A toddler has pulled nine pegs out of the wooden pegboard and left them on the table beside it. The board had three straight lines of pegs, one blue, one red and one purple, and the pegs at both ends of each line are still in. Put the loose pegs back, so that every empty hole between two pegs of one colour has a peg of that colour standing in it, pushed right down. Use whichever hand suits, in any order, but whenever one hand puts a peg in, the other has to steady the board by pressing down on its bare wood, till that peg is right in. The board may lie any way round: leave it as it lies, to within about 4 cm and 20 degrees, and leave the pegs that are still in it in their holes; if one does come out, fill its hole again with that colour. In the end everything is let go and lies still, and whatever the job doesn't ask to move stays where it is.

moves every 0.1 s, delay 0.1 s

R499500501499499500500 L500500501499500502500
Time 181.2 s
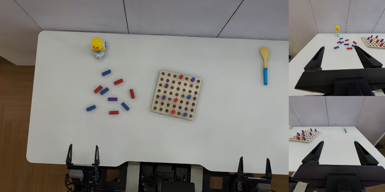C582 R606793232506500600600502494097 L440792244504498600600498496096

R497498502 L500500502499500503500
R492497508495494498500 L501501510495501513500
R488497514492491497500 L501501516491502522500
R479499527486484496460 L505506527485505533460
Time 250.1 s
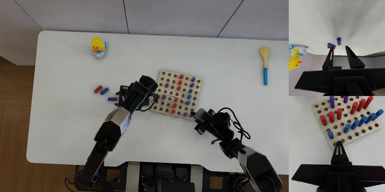C582 R550819278441564550564500577000 L468815292449585511490507401038

L497502500
hold
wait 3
L501501501500500501500
L501502501499500501500
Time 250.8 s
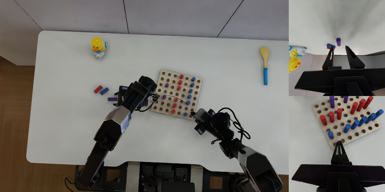C582 R550819278441564550564500577000 L466817292446584510489505401038

L502508500497500502500
L503511499495499503500
L503514499495499503500
L503515499497500503500
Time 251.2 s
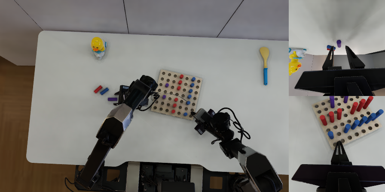C582 R550819278441564550564500577000 L466819293444582507489502401038

L502511499
L502507498
L501504499499500500463
L501502499499500500463
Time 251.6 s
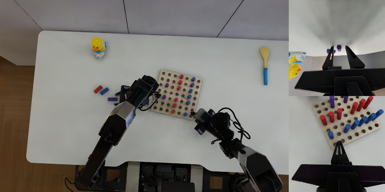C582 R550819278441564550564500577000 L467822293442582506490499401031

L501501499500500500477
L501501499500500500490
L501500499500500500490
L501500499500500500490
L503497500500499498490
L504493500500499497490
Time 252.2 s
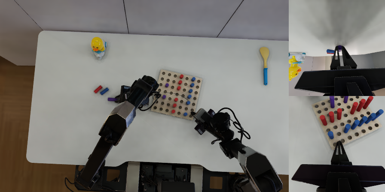C582 R550819278441564550564500577000 L467823293442582505490499401012

L512482501500498490490
L519472501501496483490
L530465504504495474490
L538463505505495467490
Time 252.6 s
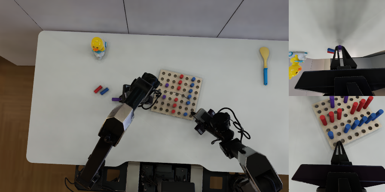C582 R550819278441564550564500577000 L474817292457590503493500400012

L543470508502495465490
L545478510500496465490
L546488512497498467490
L546495513494500470490
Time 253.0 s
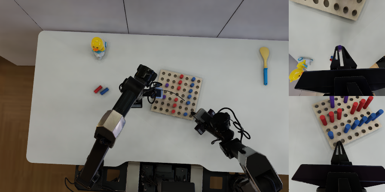C582 R550819278441564550564500577000 L490807294499600503501503400012

L545500513497502470490
L542506512499503469490
L533507505499504473490
L528503504501504475490
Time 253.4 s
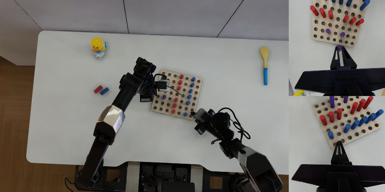C582 R550819278441564550564500577000 L511807299547588497497498400012

L522504503502504480490
L516506501501504485490
L511503501500503490490
L508502502500502493490
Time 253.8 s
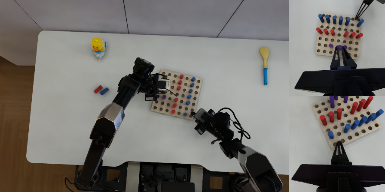C582 R550819278441564550564500577000 L520809300569573495491501400012

L504502502500500496490
L500502501
hold
hold
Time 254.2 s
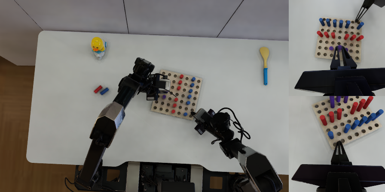C582 R550819278441564550564500577000 L522809301572569494490502400012

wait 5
R500502499 L500502500
R501505498 L500503500
R501506498 L500504500
R502508497 L500505500499501501490
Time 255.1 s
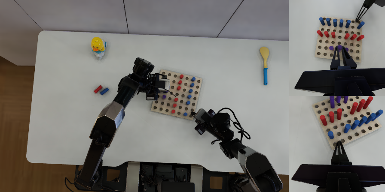C582 R550819278441563550564499577000 L522810301572569494491502400012

R502508497 L500506500
R501508497 L500507500498500501490
R501508497 L501507500
R502508497 L501507500
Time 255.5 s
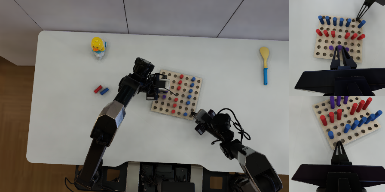C582 R550819278440562551564499577000 L522812301572569493490500400012

R502508497 L502506500498501500490
R501508497 L502507499
R501508497 L500509499498501498490
R502508497 L499508499499500495490
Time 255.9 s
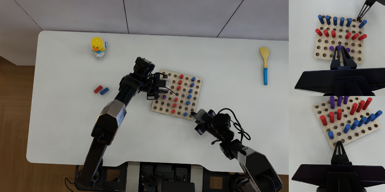C582 R550819278440562551564499577000 L523813301572568492490499401012

R501508497 L498506500501500493490
R501508497 L497504500502500492490
R501508497 L497502499502500495490
R501508497 L499501499
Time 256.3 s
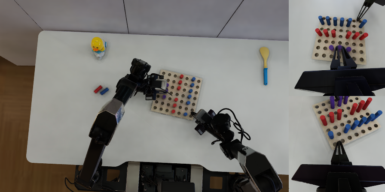C582 R550819278440562551564499577000 L522815301579561493490501401012

R501508497
R501508497
R501508497
R501508497
R501508497
R501508497
R501508497
R501508497
R502508497
R501508497
R501508497
R502508497
R501508497
R501508497 L500500501500500500514
R501508497 L500500501
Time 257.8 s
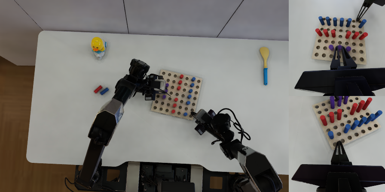C582 R550819278440562551564499577000 L522815301580560493490502401013

R501508497 L500499500
R502508497 L500499500500500500494
R502508497 L500496500501500500494
R501508497 L500493500
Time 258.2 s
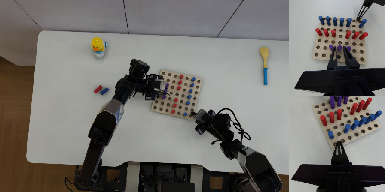C582 R550819278440562551564499577000 L522815301579560493490502401020

R501508497 L500489499502500499500
R501508497 L500484500503500498500
R501506498 L499483500502499498500
R501504499 L497485500501497498500
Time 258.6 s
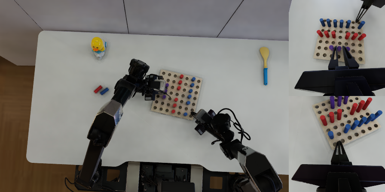C582 R550819278440562551564499577000 L522812301580560494490504401019

R500502499 L490490501493490500500
R500500500 L482494502485484502500
L471497505476474503513
L464498505470466504513
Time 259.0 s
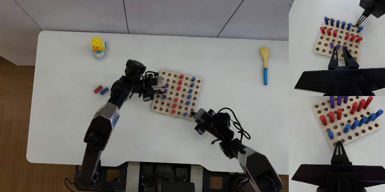C582 R550819278441563550564500577000 L517809301580561499508487401021

L460497505468463503508
L459495504468461501500
L458496504468460499500
L457496503468460498500
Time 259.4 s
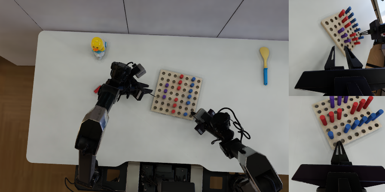C582 R550819278441564550564500577000 L502810303575566510556446438031

L457496503469459497500
L458496502469458496500
L459497500470458495500
L459497501471458494500
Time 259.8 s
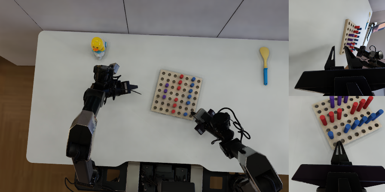C582 R550819278441564550564500577000 L486809304568570522570429510031

L458498500471457492500
L458498499472456491500
L459498498473456491500
L460497497474456490500
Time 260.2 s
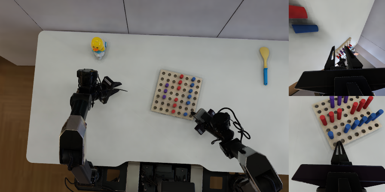C582 R550819278441564550564500577000 L471809304560574532533441574031

L461498497476457489500
L462499497478459489500
L467503497482464490500
L471506497484468491500
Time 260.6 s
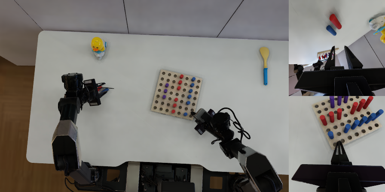C582 R550819278441564550564500577000 L456809304550577539472472592031

L478513497488475493500
L482516499491480495500
L488516498494486496500
L491514498496491497500
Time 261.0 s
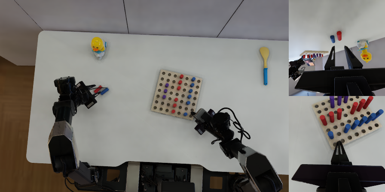C582 R550819278441564550564500577000 L448813303544579542442489581031

L495509499498495499500
L497505500
hold
hold
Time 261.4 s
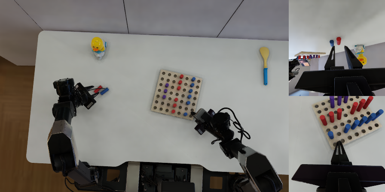C582 R550819278441564550564500577000 L446816303542580543435493576031

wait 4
L500502499499499499500
L499503499498499499500
L499507498496498499500
L499511498495497499500
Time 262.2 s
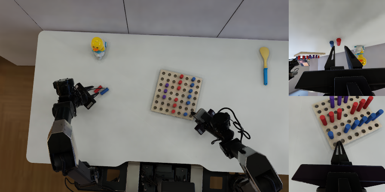C582 R550819278441564550564500577000 L446817303542580543434495575031

L499513498495498499500
L500514498496499499500
L500511499
L500507499
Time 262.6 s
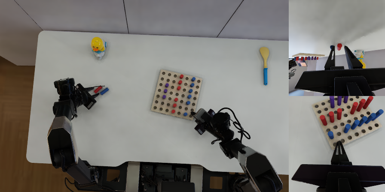C582 R550819278441564550564500577000 L445822302542582539432500574031

L500502500500500500469
L500500500500500500469
L500500500500500500483
L500500500500500500490
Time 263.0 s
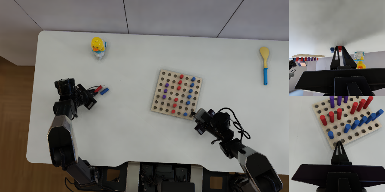C582 R550819278441564550564500577000 L445823302542582539432500573012

L500500500500500500490
L500500500500500500490
L500497500
L500494500
L503482501502503501490
L506471501503506502490
L515457503509517505490
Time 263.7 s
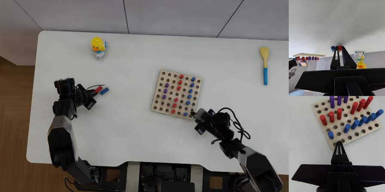C582 R550819278441564550564500577000 L446820301542582537433500575012

L524450504514526508490
L535452504519535510490
L542457504522542511490
L546472503523546511490
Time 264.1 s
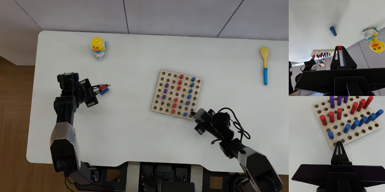C582 R550819278441564550564500577000 L453806302545581536462481590012

L548483502524546511490
L549494500523546511490
L550499499523546510490
L549500499525545508490
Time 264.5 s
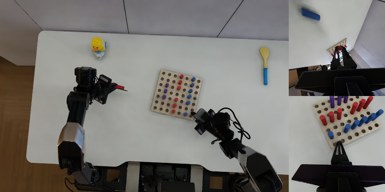C582 R550819278441564550564500577000 L472798303554578530536446576012

L549501498526545508490
L550500498527545507490
L551500498527545506490
L551500497528545505490
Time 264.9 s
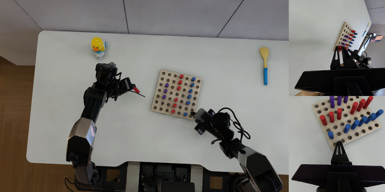C582 R550819278441564550564500577000 L488798303560576523573436523012

L551501495528544504490
L551501494529544503490
L550501493529543502490
L548504492528541501490
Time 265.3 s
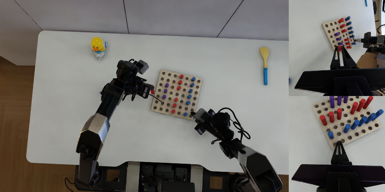C582 R550819278441564550564500577000 L509798302567573513564452440012

L546507491527539500490
L541514491523534499490
L537519492520530499490
L529523494516523499490
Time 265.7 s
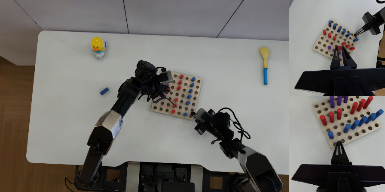C582 R550819278441564550564500577000 L525801300571571504521484404012

L523523494512518498490
L515518495508513499490
L510514495505509499490
L507508497502505499490
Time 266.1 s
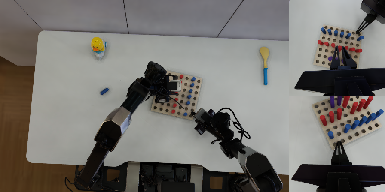C582 R550819278441564550564500577000 L533808299572569499499500400012

L504504497
L503501498
L502500498
L502499497
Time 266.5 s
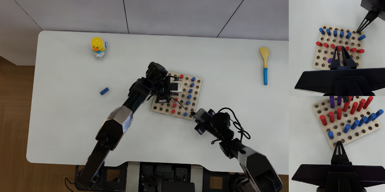C582 R550819278441564550564500577000 L533810299572569498496501400012

L502499497
L502499498
L501499498
hold
hold
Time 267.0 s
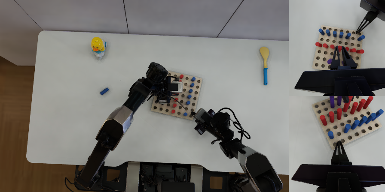C582 R550819278441564550564500577000 L534810298572569497496501400012

hold
R500502499 L501501500
R501505498 L501502500
R501506498 L502503499499501499490
R502508497 L503504499
R501508497 L502506500499501500490
R501508497 L501508500
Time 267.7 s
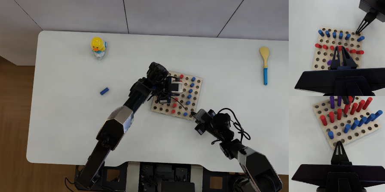C582 R550819278441562551564499577000 L535810298573568496494501400012

R501508497 L501508501498500500490
R501508497 L501507500
R501508497 L501507501499500500490
R502508497 L501506501498501500490
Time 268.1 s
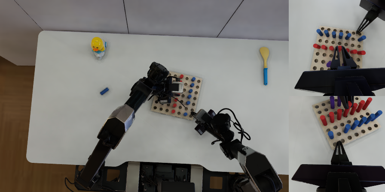C582 R550819278440562551564499577000 L535812298573568495493499400012

R501508497 L501506501498501498490
R501508497 L499508501499500496490
R501508497 L498506501501499493490
R501508497 L496504502502499492490
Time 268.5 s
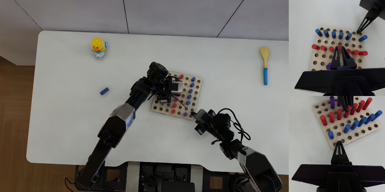C582 R550819278440562551564499577000 L536814298576564493492499400012

R501508497 L496501502501499495490
R502508497 L498500501
R501508497
R501508497
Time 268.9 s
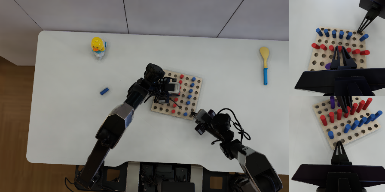C582 R550819278440562551564499577000 L536815298580560494492501400012

R501508497
R501508497
R501508497
R501508497
R501508497
R501508497
R501508497
R501508497
R501508497
R501508497
R501508497
R502508497 L500500500500500500514
R501508497 L500499500
R501508497
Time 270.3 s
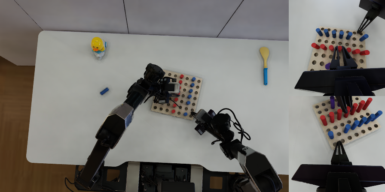C582 R550819278440562551564499577000 L536815298580560494493500400018

R502508497 L500498500501500500494
R501508497 L500495500501500500493
R501508497 L500493500501500499500
R501508497 L500488500502500498500
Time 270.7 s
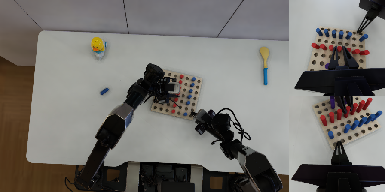C582 R550819278440562551564499577000 L536815298580560494493500400018

R501508497 L500484500503500498500
R501506498 L498483500502499498500
R501504498 L497484501501498498500
R500502499 L489489502493491500500
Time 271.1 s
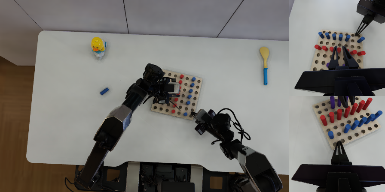C582 R550819278441562551564499577000 L535810298581558496494502400018

R500500500 L481492504486484502500
L469492506477475503514
L461491508471468503513
L455490508469464502508
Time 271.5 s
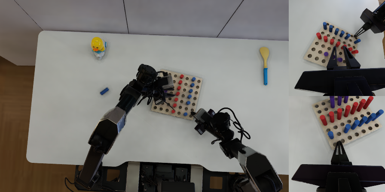C582 R550819278441564550564500577000 L527808299580560502522474406027

L453490507468463502500
L453491505468462500500
L453492505467461499500
L453495504468460498500
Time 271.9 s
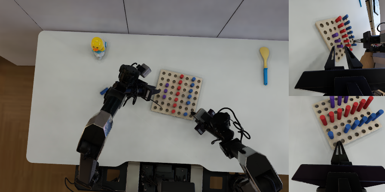C582 R550819278441564550564500577000 L510806301575565513563438453031

L453496504469460497500
L453498501469460496500
L453498501470459495500
L454501500471458494500
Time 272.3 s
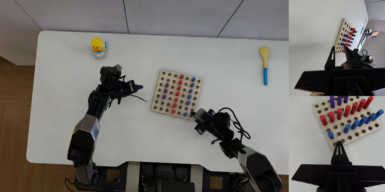C582 R550819278441564550564500577000 L494805302569569522567428517031

L454503500472458493500
L454508499472458492500
L454511499473457491500
L456514498475459491500
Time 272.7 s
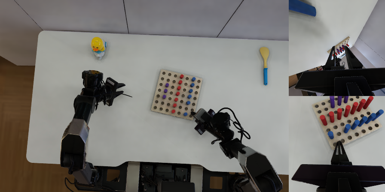C582 R550819278441564550564500577000 L475807302559574531522448583031

L459515497477461491500
L464515498481465492500
L469514498484470493500
L476511498487476494500
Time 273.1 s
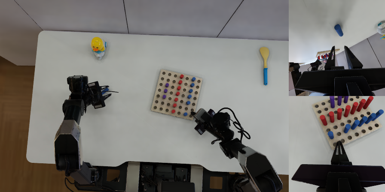C582 R550819278441564550564500577000 L460813301551578536468478592031

L480509499490481496500
L486507500494487497500
L490505500496491498500
L495503500498496499500
